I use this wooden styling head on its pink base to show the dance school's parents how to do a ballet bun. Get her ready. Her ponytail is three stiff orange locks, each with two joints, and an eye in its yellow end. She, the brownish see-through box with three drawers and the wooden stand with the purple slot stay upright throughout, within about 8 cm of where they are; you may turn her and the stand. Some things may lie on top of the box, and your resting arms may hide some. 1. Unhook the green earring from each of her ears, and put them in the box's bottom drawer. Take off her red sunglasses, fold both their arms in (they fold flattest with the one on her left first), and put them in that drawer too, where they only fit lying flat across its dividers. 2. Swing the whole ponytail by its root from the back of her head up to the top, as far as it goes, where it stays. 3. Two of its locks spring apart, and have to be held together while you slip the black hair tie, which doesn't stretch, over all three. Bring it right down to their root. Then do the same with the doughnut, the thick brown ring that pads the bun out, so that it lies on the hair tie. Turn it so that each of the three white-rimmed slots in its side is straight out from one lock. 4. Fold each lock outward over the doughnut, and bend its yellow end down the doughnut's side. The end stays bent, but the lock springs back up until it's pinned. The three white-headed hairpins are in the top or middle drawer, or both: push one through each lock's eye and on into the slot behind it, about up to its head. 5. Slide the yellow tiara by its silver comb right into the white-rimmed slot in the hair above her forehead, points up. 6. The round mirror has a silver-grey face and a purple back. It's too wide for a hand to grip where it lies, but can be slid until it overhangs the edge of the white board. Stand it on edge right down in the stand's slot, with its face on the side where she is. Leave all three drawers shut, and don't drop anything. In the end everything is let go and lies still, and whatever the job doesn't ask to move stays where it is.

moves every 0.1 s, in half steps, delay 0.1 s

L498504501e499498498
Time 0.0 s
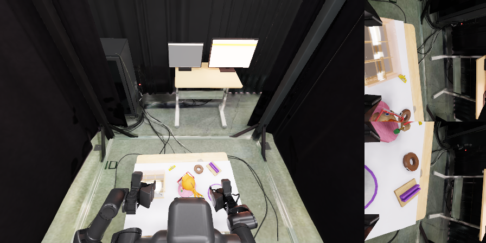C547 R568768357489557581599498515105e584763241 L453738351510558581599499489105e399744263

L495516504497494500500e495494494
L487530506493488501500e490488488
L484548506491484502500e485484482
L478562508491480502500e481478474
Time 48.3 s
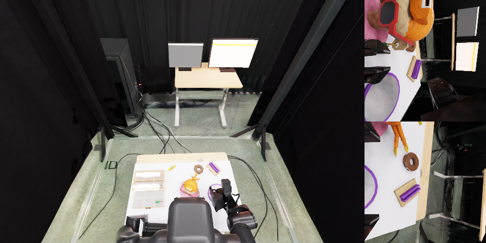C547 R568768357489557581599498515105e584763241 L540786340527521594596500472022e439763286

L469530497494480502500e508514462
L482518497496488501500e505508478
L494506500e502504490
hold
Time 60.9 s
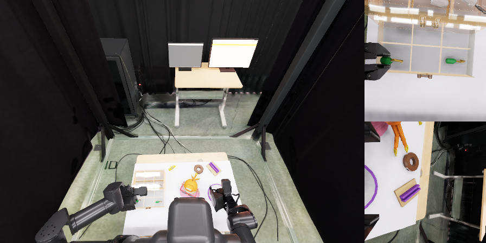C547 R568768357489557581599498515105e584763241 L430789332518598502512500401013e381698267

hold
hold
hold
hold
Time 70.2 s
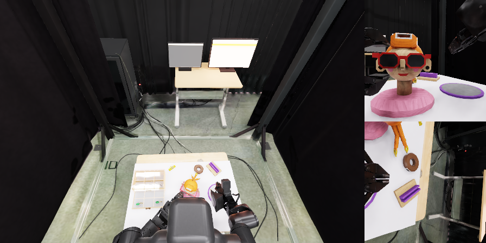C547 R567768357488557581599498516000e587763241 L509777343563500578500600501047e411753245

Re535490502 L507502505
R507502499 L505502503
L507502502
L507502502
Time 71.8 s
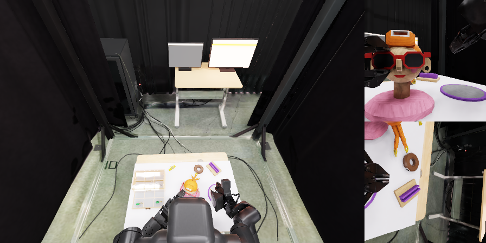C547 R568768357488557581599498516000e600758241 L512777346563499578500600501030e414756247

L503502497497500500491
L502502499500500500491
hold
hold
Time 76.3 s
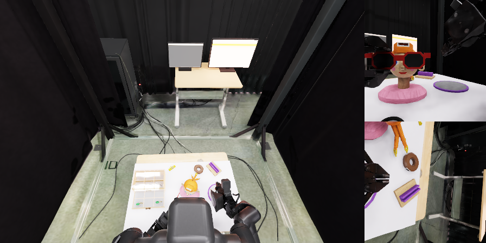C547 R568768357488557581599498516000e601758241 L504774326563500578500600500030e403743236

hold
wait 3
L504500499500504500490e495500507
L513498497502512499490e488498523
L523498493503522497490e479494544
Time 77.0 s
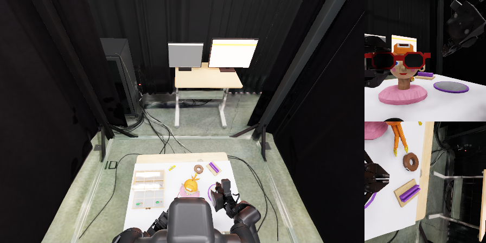C547 R568768357488557581599498516000e601758241 L504774327565499576500600501030e402743238

L524502491504530499490e471488561
L518504490506536500490e464478575
L505506493505540503490e460466580
L486506499504538505490e458452580
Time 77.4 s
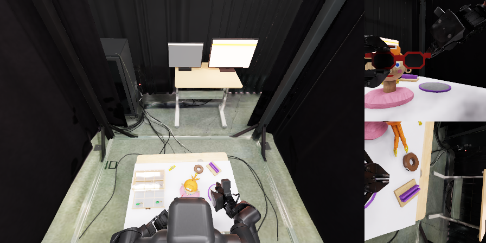C547 R568768357488557581599498516000e601758241 L508774324580497560502600503030e396739250

L462504508501534504490e458440574
L445498515498528504490e462430563
L430490525497520505490e466426547
L425480529497514505490e472428532
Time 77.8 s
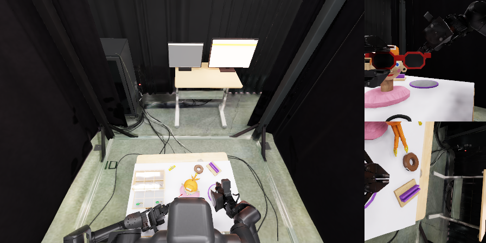C547 R568768357488557581599498516000e601758241 L499773326591498541501600503030e388727264

L426472533497508503490e477434519
L433470533e482444510
L447474524497500500490e488458502
L468484514e494476500
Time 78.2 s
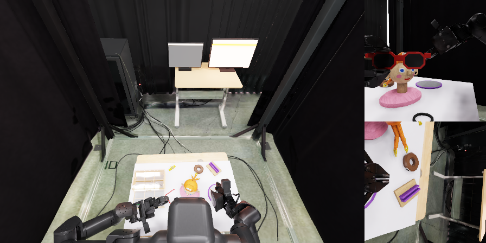C547 R568768357488557581599498516000e601758241 L485767332593500536500600501030e383715268

L488496505e497490500
hold
hold
hold
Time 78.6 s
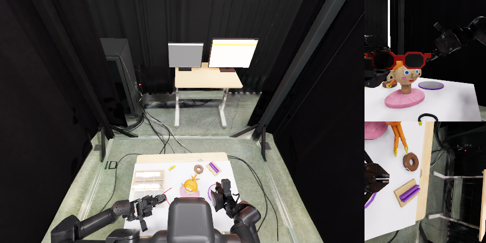C547 R568768357488557581599498516000e601758242 L483766333593500536500600501030e383712268

hold
R490496503501498502500e498502507
R458482512504488505500e504506523
R413462518508472509500e510510549
R373444520513458512500e516508572
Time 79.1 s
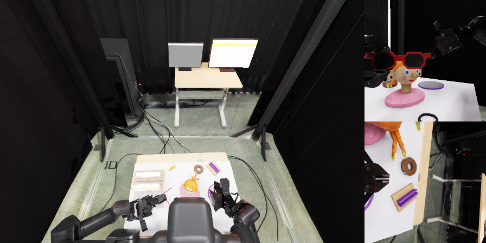C547 R565767358485556582598499518000e601758243 L483766333593500536500600500030e383712268

R346430512516448513500e522504591
R329422495516438510500e526498609
R325422472518432506500e529488622
R334432446516428500500e530474626
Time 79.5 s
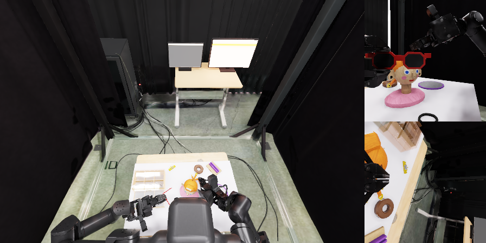C547 R531753358448545573582504557000e606758263 L483766333593500536500600500030e383712268

R352450421510426494500e532460628
R382472409510428487500e533444624
R413496403507432481500e534432612
R447516403501440476500e534424599
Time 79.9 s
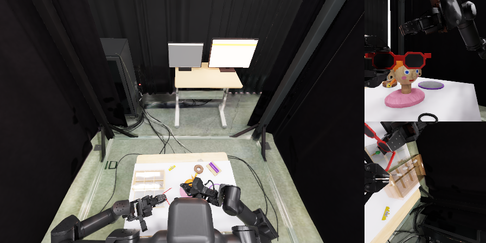C547 R504745341420545541544497590000e613750286 L483766333593500536500600500030e383712268

R479530413498448473500e531418586
R505536428497456471500e530418569
R522538442494466471500e527422553
R531534459494474474500e523430540
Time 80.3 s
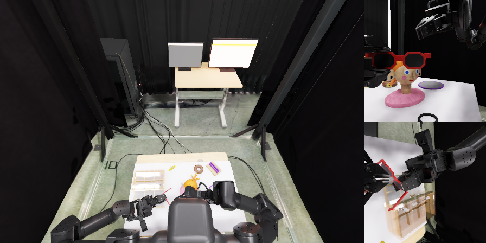C547 R500752323421560510509496599000e619735301 L483766333593500536500600500030e383712268

R534530472495482478500e520440527
R529522481496488485500e516454516
R519512489498492491500e509472508
R509506498e502488506
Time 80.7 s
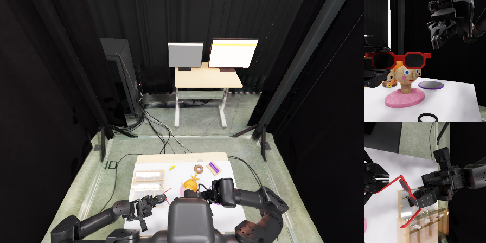C547 R506757317428570498497500600000e623724306 L483766333593500536500600500030e383712268

hold
hold
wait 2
R497530503
R495558507
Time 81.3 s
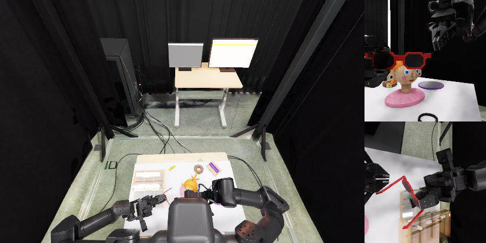C547 R506758318429570498496499600000e623724306 L483766333593500536500600500030e383712268

R500550497
R489524512
R474506538
R459502542
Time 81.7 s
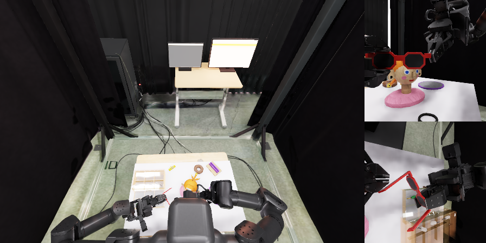C547 R505765321429571497496500600000e622726306 L483766333593500536500600500030e383712268

R452500533
R450498516
R454498505
R460500492
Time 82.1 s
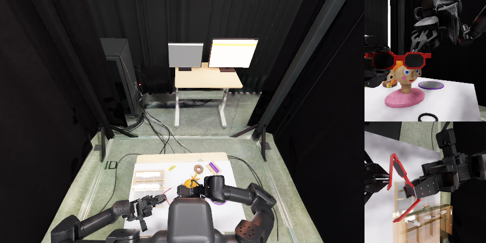C547 R496765327429571498496500600000e613730312 L483766333593500536500600500030e383712268

R464500488
R484472516
R505444546
R495452572
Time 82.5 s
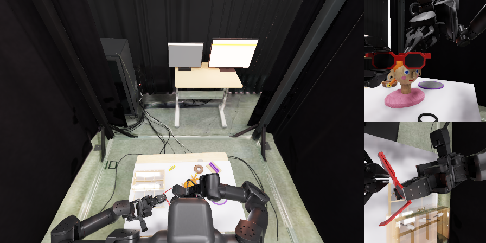C547 R492763327430571496495501600000e607731316 L483766333593500536500600500030e383712268

R479480578
R470498570
R478500545
R481514542
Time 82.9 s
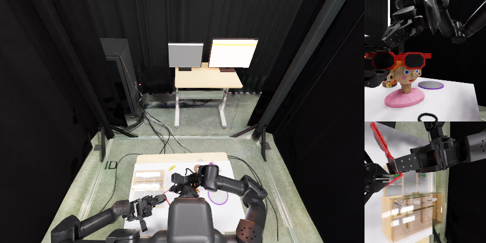C547 R489758341429571497496500600000e603727322 L483766333593500536500600500030e383712268

R476530549
R481530540
R507528499
R527528470
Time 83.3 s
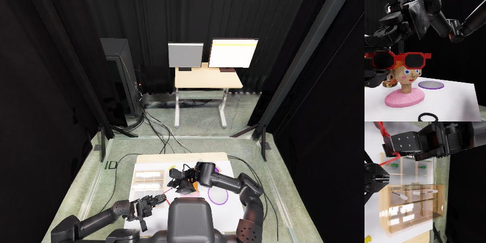C547 R486763349429570498496499600000e601726323 L482766333593500536500600500030e383712268

R534522448
R530510436
R510498434
R497496440
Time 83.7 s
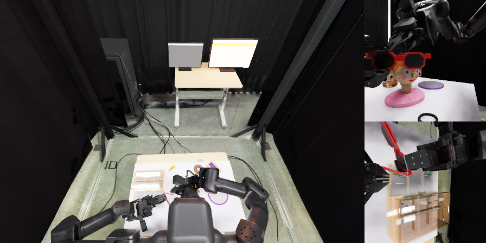C547 R491766341429571498496500600000e606728319 L483766333593500536500600500030e383712268

R484496450
R477496457
R496468485
R518442509
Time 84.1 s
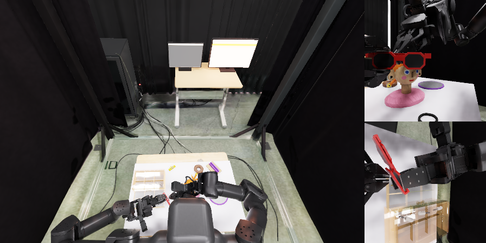C547 R489765331430571497496500600000e605731318 L483766333593500536500600500030e383712268

R515452518
R506480513
hold
hold
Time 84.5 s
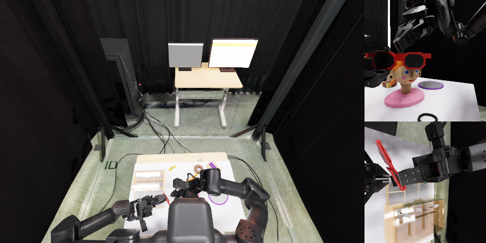C547 R491759333429571497496500600000e608728318 L483766333593500536500600500030e383712268

hold
R526498484500502503500
R548498467501504507500
R565502459501506507500
R539504472
R541504474498502504500
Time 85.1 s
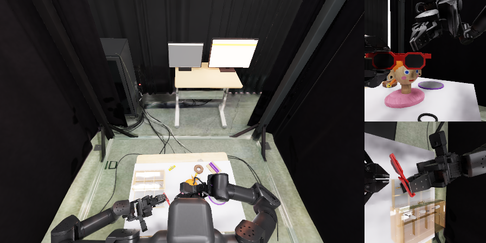C547 R499758328426568500498499600000e616727311 L483766333593500536500600500030e383712268

R552502469499504508500
R566506463501506507500
R569510473499504508500
R574510485498506510500
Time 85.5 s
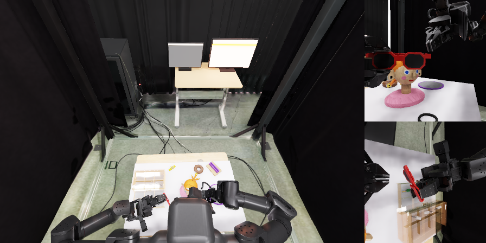C547 R510757322422563502501498600000e630720297 L483766333593500536500600500030e383712268

R566514494498508507500
R563518507498506507500
R563518522498506510500
R568524531499508508500
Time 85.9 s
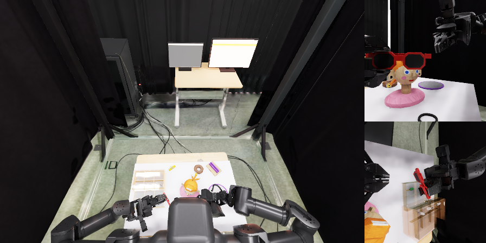C547 R522758323418556505504498600000e641707282 L483766333593500536500600500030e383712268

R567524533499508508500
R568524534498508510500
R569524539498510510500
R543520524498506504500
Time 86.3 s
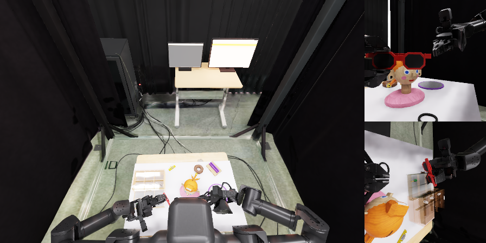C547 R534760330413549509509497600000e643699276 L483766333593500536500600500030e383712268

R542520525498506504500
R548516533499506511500
R560524541498508510500
R546538545499508508500
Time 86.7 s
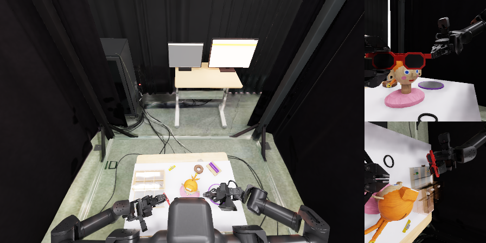C547 R542762335411544512512498599000e643697275 L483766333593500536500600500030e383712268

R528546552501508510500
R514538535499504508500
R497542531500504506500
R483552535500502506500
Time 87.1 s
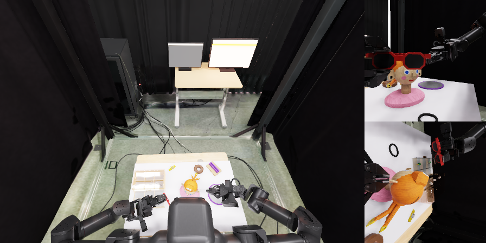C547 R548770345409538516517498599000e642707277 L483766333593500536500600500030e383712268

R477556538500502506500
R477554541500504506500
R472554542500504506500
R473552539
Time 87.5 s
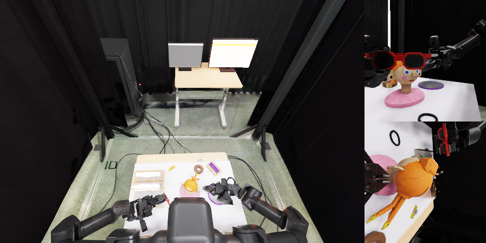C547 R545779351408535518518499598000e638718281 L483766333593500536500600500030e383712268

R481536524
R485530520500502503500
R485530520
R486528517
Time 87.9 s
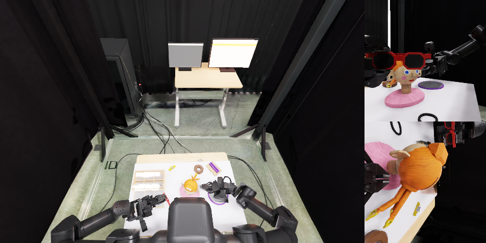C547 R541786357408533519520499598000e632728285 L483766333593500536500600500030e383712268

R489522515500500503500
R491518511
R492516509
R494514508500502500500
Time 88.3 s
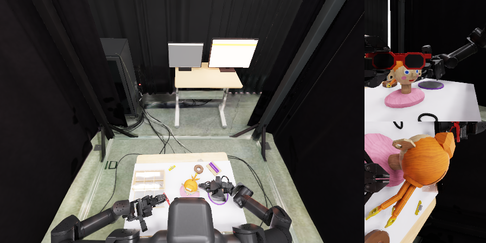C547 R538791361407532519520500598000e628733287 L483766333593500536500600500030e383712268

R492512506
R491512505500500503500
R492514506
R495512504
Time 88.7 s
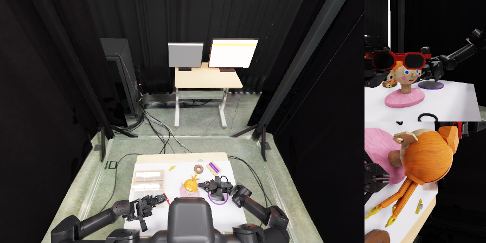C547 R537793362407531520521500598000e626735288 L483766333593500536500600500030e383712268

R498506501
hold
hold
hold
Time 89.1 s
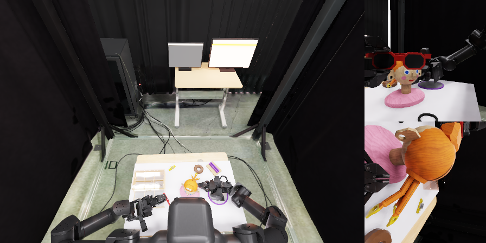C547 R537794363407531520521500598000e625736289 L483766333593500536500600500030e383711267

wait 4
L488506502490492506490
L477512504481486511490
L480510498484488509490
L483510499484488509490
L479512500478484511490
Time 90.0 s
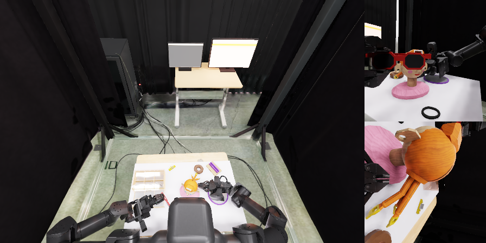C547 R537794363407531520521500598000e625736289 L479768334590510543494599489030e381707265

L480510498482488507490
L482510497482488507490
L476514499479484512490
L482510497482488510490
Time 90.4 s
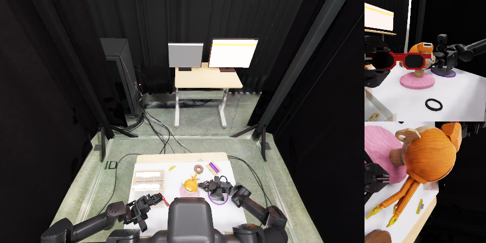C547 R537794363407531520521500598000e625736289 L474771335583523550489596475030e381702262

L485510497484488509490
L477512501479484510490
L480508498484486509490
L483508499484488509490
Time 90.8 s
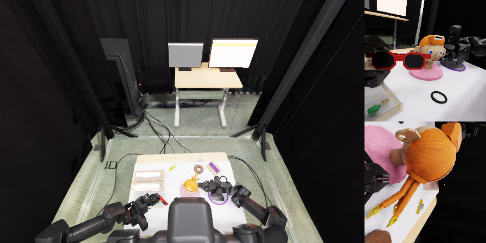C547 R537794363407531520521500598000e625736289 L470773336577534554486591462030e380697260

L479514500478484511490
L480508501484488509490
L483506501484488509490
L477510504481484511490
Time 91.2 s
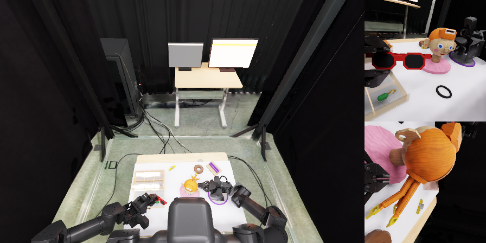C547 R537794363407531520521500598000e625736289 L466776336567548556484584448030e380693258

L483504501485488510490
L483506501485488510490
L477510504481484511490
L481506503485488507490
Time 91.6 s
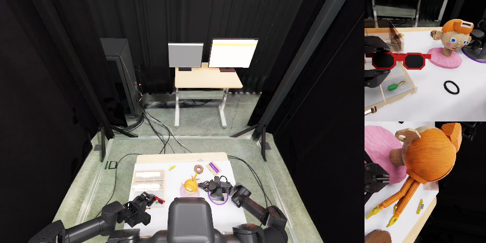C547 R537794363407531520521500598000e625736289 L461778336557561555483574435030e380691257

L483504504485488507490
L476510502479484512490
L483504504485488510490
L488504505485488507490
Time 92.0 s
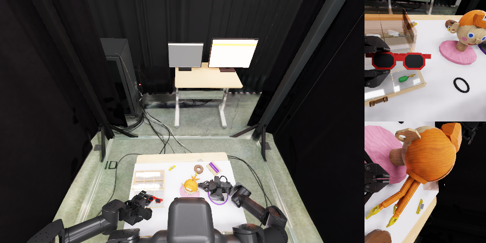C547 R537794363407531520521500598000e625736289 L456781336546572552485564424030e380691257

L481510503482486510490
L485506504486488509490
L485504504488488507490
L486504502485488507490
